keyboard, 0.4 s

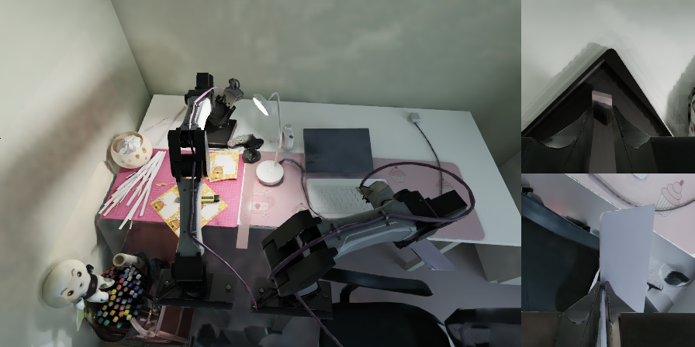R 368 693 276, 21 88 42, 79 -41 46, 3. L -136 814 786, 40 77 50, 67 12 -73, 16. Camera 856, 1 83 56, 100 -1 0

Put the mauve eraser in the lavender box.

R> x3 L> f11 s1 k1 x16
